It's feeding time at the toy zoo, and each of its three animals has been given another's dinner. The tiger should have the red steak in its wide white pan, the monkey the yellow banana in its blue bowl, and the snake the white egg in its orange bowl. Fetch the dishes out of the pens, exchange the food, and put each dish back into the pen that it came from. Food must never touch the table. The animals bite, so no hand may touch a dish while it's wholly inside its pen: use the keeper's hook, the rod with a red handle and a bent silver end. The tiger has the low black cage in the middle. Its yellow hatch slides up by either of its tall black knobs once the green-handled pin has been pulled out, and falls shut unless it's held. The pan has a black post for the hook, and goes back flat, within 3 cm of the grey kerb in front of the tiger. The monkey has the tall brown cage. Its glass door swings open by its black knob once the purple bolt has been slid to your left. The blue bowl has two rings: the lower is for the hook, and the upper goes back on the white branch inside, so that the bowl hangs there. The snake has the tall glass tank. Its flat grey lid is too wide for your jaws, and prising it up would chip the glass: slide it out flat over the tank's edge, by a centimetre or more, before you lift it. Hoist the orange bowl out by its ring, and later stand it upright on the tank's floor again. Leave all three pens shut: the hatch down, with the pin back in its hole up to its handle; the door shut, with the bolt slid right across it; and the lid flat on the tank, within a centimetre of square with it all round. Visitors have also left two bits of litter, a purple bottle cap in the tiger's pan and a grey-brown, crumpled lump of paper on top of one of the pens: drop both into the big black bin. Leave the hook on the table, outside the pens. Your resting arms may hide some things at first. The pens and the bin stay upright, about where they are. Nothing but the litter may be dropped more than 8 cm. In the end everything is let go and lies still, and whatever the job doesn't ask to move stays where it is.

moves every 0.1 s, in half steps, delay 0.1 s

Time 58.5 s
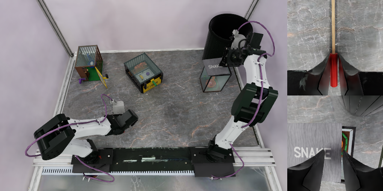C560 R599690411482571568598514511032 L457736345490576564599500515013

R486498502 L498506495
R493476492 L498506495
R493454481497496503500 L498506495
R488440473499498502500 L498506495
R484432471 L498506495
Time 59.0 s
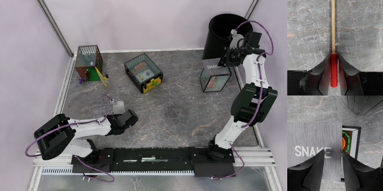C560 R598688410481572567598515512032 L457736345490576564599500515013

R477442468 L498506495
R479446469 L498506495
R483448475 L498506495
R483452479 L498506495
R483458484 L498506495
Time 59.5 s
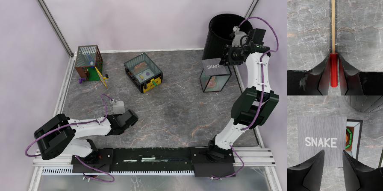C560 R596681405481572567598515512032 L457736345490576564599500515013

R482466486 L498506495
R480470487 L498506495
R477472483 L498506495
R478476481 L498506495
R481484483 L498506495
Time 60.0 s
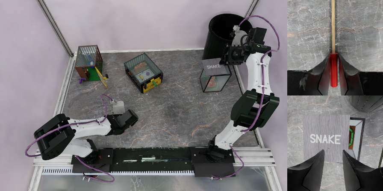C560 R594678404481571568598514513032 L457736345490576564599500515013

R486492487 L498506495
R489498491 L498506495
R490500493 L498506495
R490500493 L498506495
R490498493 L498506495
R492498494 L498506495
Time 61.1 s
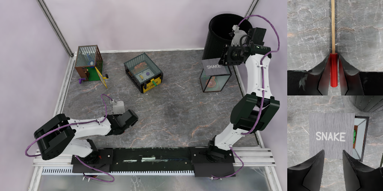C560 R593676402481570568598514513032 L457736345490576564599500515014

L498506495
L498506495
L498506495
L498506495
L498506495
L498506495
L498506495
L498506495
L500506496
R509512515503500499500 L498492495
R518522528505500498500 L498478495
R531538538505502498500 L495450496
R543552546503504497500 L494420499
R537544539 L504422506
R535540535 L492418518500504491490
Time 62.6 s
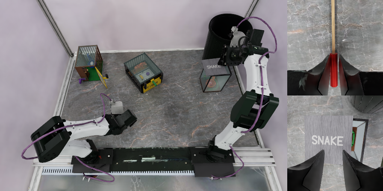C560 R594681405481571568598515512032 L454732343488577563599504515014

R531530534506502496500 L464430521496506494490
R526526534508502497500 L449432521495506496490
R523530528503502497500 L446432524496510494490
R520532518 L444436523495516496490
R518530513500502500500 L438438527495518496490
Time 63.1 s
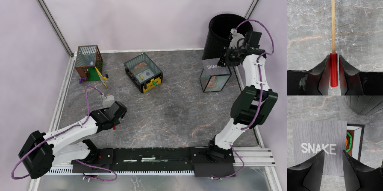C560 R596687409482571568598515511032 L443723346488579560599502517014

R517524510 L456444524497518497490
R517512510 L461440529500522496490
R515510505 L460438535501524494490
R514506502 L446430542503522493490
R514506502 L463434538508520493490
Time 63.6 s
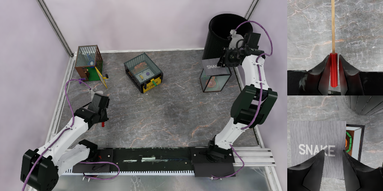C560 R596688409482571568598515511032 L429719348488583554599504516014

R516506503 L472440553510524493490
R514506502 L472448567510524493490
R514506502 L460448585511518494490
R514506502 L455448605516516494490
R514506502 L463450617520518494490
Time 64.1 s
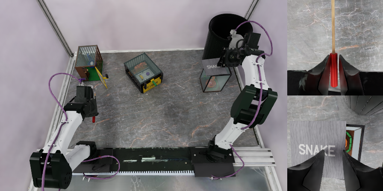C560 R596688409482571568598515511032 L420717353491587549599503513014

R514506504 L464446624526516496490
R509506504 L475442609528514495490
R502506505 L484444613529512498490
R498502504 L488446620528510497490
R498498504 L487448626526508496490
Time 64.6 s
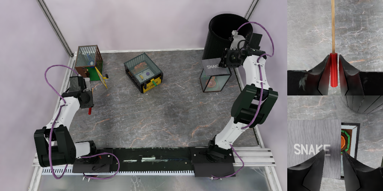C560 R598689409483571568598515510032 L414717367494588548600502509014

R498496504 L490450636526506496490
R497498503 L492450635528506497490
R497498501 L496448625527506499490
L497448628527506499490
L498448633525504498490
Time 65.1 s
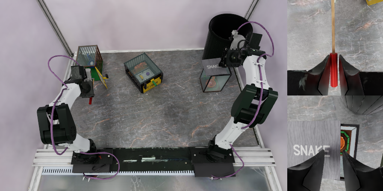C560 R599689409483571568598514510032 L412718383495587549600502508014

L496448617525504498490
L495448618523504497490
L497448610523504497490
L497446604523504497490
L498452593519504497490
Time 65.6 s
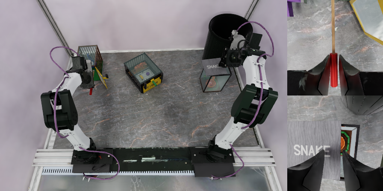C560 R598689409482571568598514510032 L410718398494586551600502508014

L498452582519504497490
L499452581519504497490
L499452570517504497490
L502454560514504498490
L503454556514504498490
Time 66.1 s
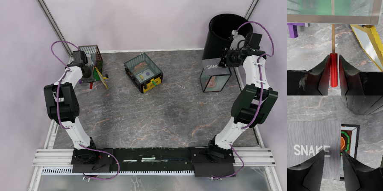C560 R598689409482571568598515510032 L409718408494585552600502508014

L503454552514504498490
L504454550515504496490
L504454545517504497490
L506454546517504497490
L505454548517504497490
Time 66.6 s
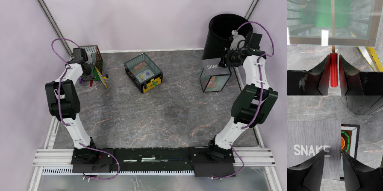C560 R598689409482571568598515510032 L409718411494585552600502508014

L505454548517504497490
L505454542517504497490
L506454536514504498490
L507452534514504498490
L507452534517504497490
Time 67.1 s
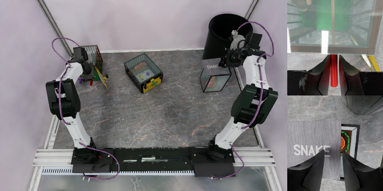C560 R598689409482571568598515510032 L409718413494585552600502508014

L505454533517504497490
L507460529514504498490
L506466525512504497490
L503474517510504498490
L503486508507502499490
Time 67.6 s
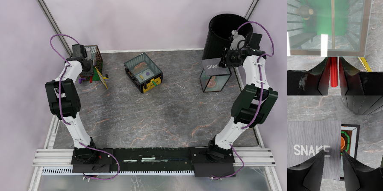C560 R598689409482571568598515510032 L409714416496583556600500507014

L500492504
L498492504
L500494500
L499496497
L499498497
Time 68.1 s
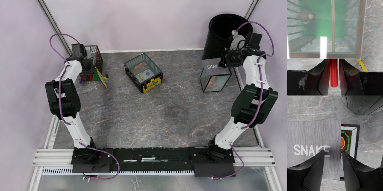C560 R598689409482571568598515510032 L409713418497582558600499507014

L500498496
L498498495
L499500493
L499502493
L499506493
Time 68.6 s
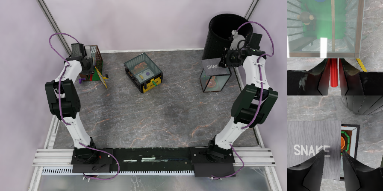C560 R598689409482571568598515510032 L409711418497581559600500506014

L499510493
L500510496
L499506497
hold
hold
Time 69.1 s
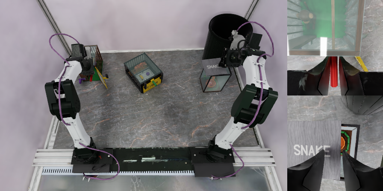C560 R598689409482571568598515510032 L410712417497581558600500506014

L500504500
L498508499497500501490
L498508499
L498510499
R493500501500498500500 L498510499
R483500503500496500500 L498510499
R472500505500492500500 L498510499
R462500507500490500500 L498510499
R460500506500490500500 L498510499
R464500506500490500500 L500510500
R486500502500496500500 L500510500
R500500500 L500510500
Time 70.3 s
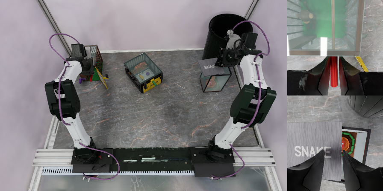C560 R593689410479571568598514515032 L410712417497581558600500506014

R498480490 L500510500
R493458481497496501500 L500510500
R485444474 L500508500
R484430471 L500508500
R486430472505498498500
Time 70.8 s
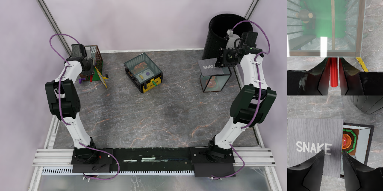C560 R593686408478573565598516515032 L410713417497582557600500506014

R486438472505498498500
R487444479505500498500
R489452486505500498500
R489456491505500498500
R492462494505500498500
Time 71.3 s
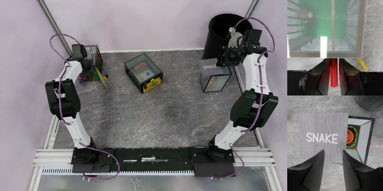C560 R591681404478573565598516515032 L410713417497582557600500506014

R493464492508500497500
R494466489508502497500
R493470486508502497500
R493478486505502498500
R495490491
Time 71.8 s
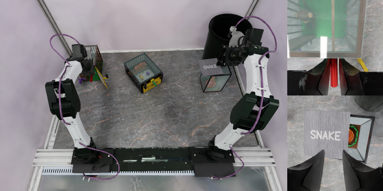C560 R590677401479571567598515515032 L410713417497582557600500506014

R496496498
R497496501
R497496501
R497496501
R499496502
R500496500
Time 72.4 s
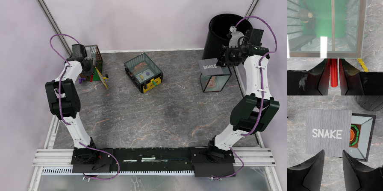C560 R590677401479571567598515515032 L410713417497582557600500506014

R502496501
R502496501
hold
hold
hold
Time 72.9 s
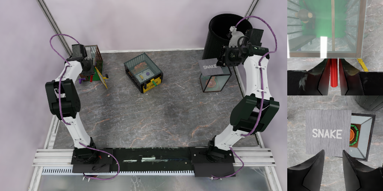C560 R590677401480571567598514515032 L410713417497582557600500506014

hold
R501504503504498491500 L500498500
R498510504508494482500
R493512497514492469500 L500496500
R490508493519490458500 L500496500
R491502491523490449500 L500496500
R494494495525490443500 L500496500
